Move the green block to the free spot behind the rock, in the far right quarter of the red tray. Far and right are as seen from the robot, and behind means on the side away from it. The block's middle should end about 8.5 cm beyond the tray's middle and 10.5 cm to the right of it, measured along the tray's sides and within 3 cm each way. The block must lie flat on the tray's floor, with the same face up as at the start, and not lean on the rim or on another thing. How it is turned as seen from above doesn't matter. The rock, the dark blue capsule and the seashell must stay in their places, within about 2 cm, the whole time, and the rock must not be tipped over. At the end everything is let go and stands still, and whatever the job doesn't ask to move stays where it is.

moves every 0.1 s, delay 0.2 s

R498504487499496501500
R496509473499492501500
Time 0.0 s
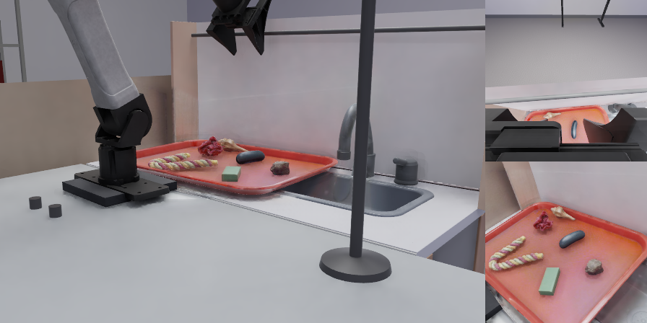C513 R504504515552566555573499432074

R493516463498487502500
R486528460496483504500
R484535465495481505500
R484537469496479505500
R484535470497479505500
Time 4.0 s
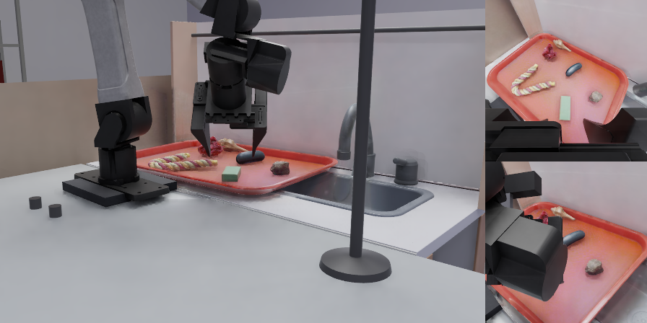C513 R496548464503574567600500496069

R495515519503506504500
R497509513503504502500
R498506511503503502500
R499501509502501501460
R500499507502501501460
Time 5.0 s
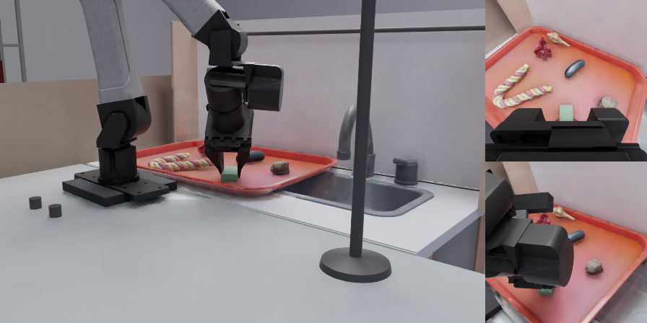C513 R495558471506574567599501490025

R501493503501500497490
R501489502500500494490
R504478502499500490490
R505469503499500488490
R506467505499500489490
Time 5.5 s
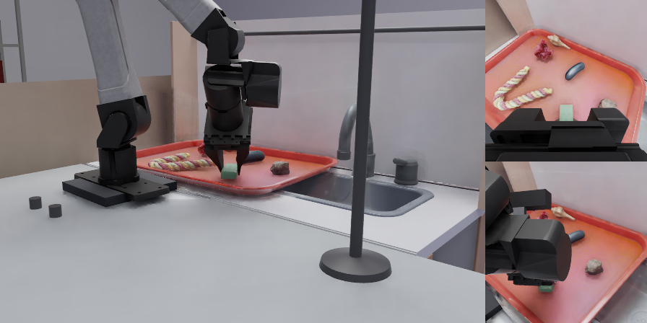C513 R495557472508574567599498490025

R509467505499500491490
R510476503499500494490
R511482501500501496490
R508488499500501497490
R508489499499500497490
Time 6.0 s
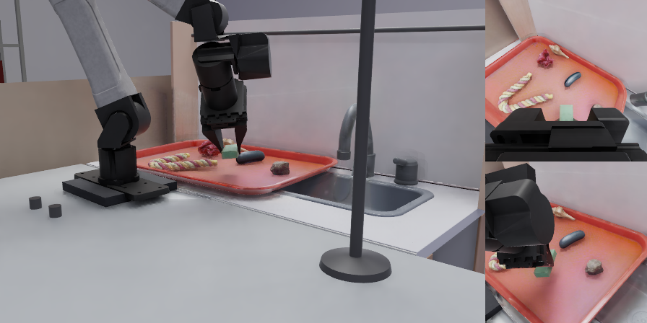C513 R495548474514573567599490491025

R508489499499500496490
R508489499499500496490
R507491499499500497490
R504494499
R501497499
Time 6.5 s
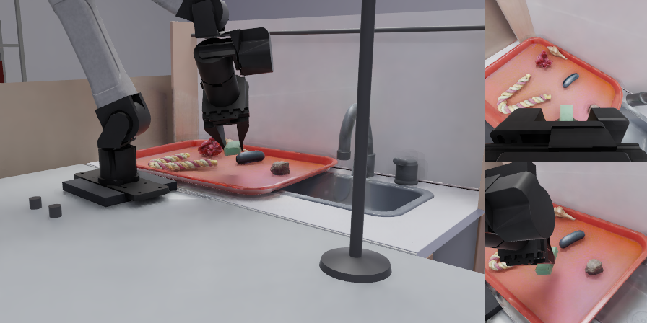C513 R497547474515573566599488490025

hold
hold
hold
hold
R511499508500502501490
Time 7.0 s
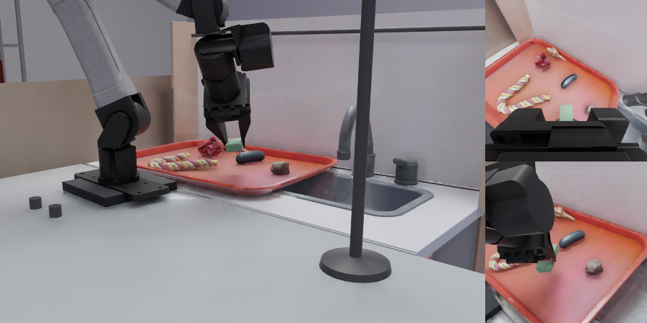C513 R497545474516573566599487490025

R522497518501504502490
R531497525501508505490
R530501526502512511490
R528505525502514513490
R528508524502515514490
R529510525502514513490
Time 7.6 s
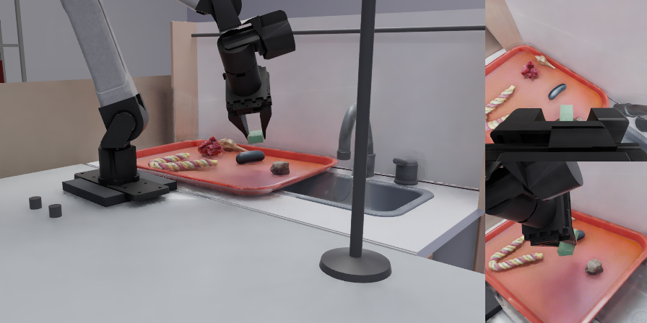C513 R509543483518573566598486488025

R528511524502514512490
R518509515501511510490
R510517509500508508490
R508523506500506506490
R507527506500504505490
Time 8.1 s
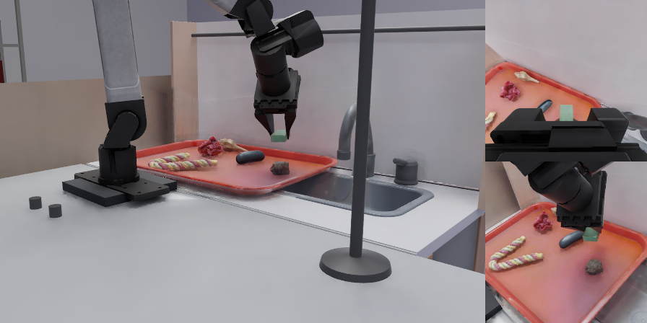C513 R520544492519573566597497475025

R503527504500503505490
R499526503500502505490
R495523501499502506490
R492524499499501506490
R491524498499501506490
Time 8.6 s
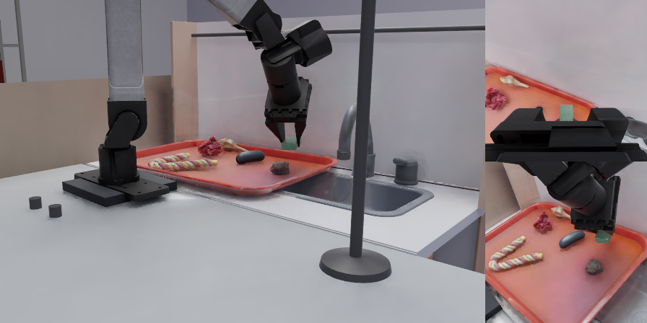C513 R525549495522572566596497471025

R490526498499501506490
R488528498499501506490
R488528497499501506490
R488525497498500506490
R488522497498500506490
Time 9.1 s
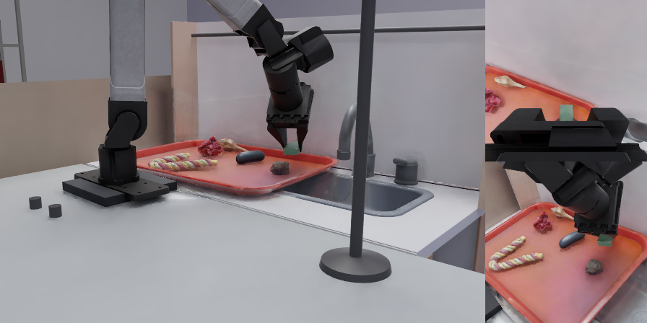C513 R526552495523572566595497470025

R489519497499500506490
R489518498499500505490
R489518498499500505490
R489518498499500505490
R490515498499500505490
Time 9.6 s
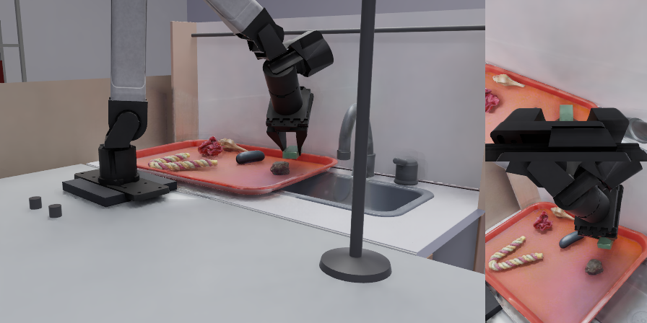C513 R526553495522572565595498470025

R494508499
R498503500
hold
R499501500500500500523
R499500500500500500523
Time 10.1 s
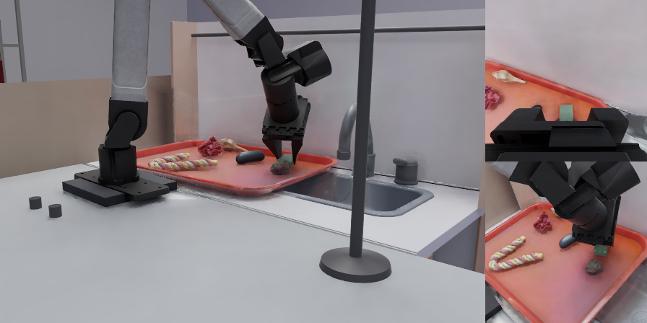C513 R523557494519574565595502470025

R500500500500500500521
hold
hold
hold
hold
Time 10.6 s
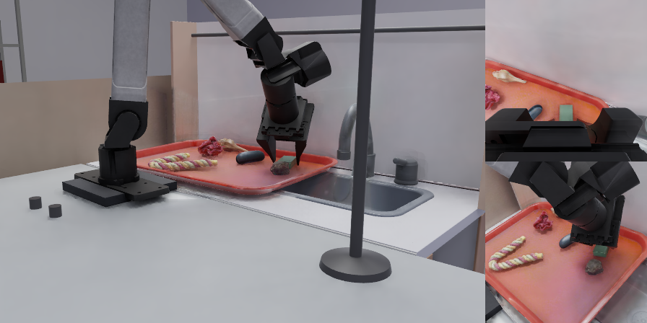C513 R523558494519574565595502470046

hold
R500489499501500496500
R500478499502500492500
R499458493503500486523
R501440487505500481523
R498443479504500484515
R496455472503499489500
R497475480502498493500
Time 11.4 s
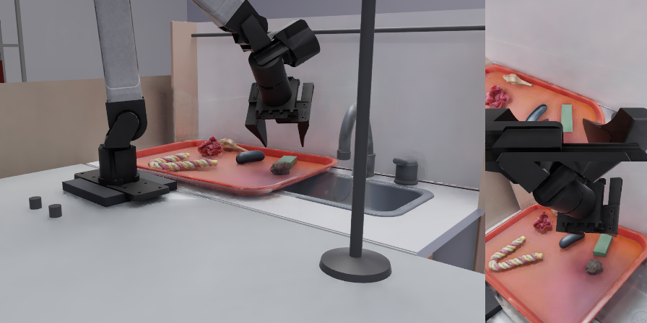C513 R522546493528569567595492469072

R504481492501497492500
R506483499501497493500
R506485499501498494500
R506485499501499494500
R506485499501499495500
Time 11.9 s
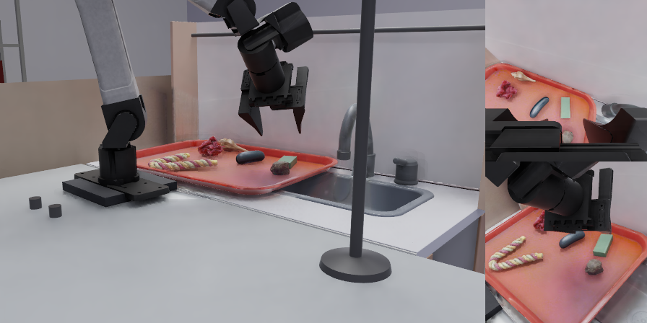C513 R519541487530568567595489469074

R505486499501500496500
R505489499501500496500
R504493499
R502497499
hold
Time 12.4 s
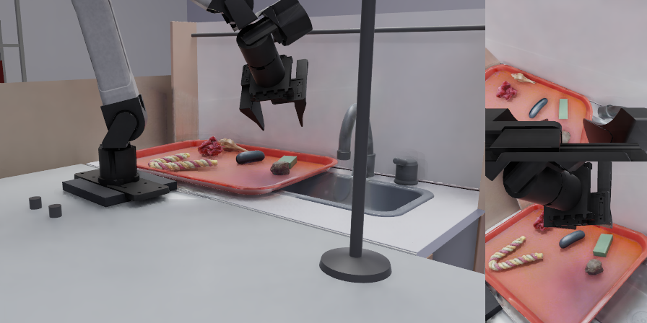C513 R520538487532566568594485470074

hold
hold
hold
hold
hold
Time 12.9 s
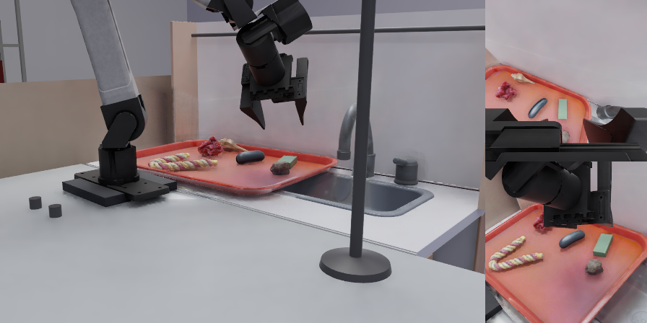C513 R521537487532566568594485470074

hold
hold
hold
hold
hold
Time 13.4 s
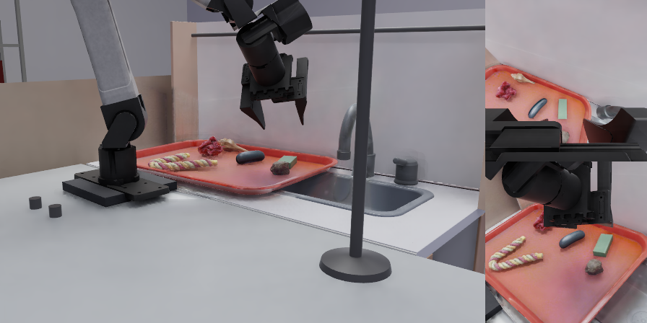C513 R521537487532566568594485470074

hold
hold
hold
hold
hold
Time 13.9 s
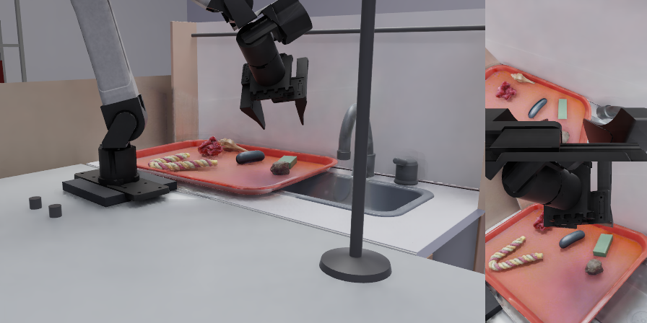C513 R521537487532566568594485470074

done
